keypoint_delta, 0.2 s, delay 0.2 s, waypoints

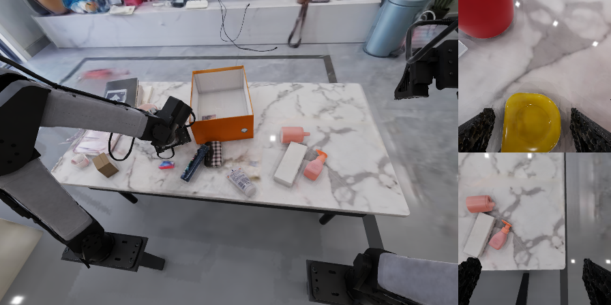R 326 245 277, 8 89 45, 99 -1 -16, 94. L -246 533 447, -23 79 57, 93 0 38, 71. Camera 552, -7 81 58, 100 8 0

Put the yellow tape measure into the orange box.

R500500500 L501499500496501498504501501
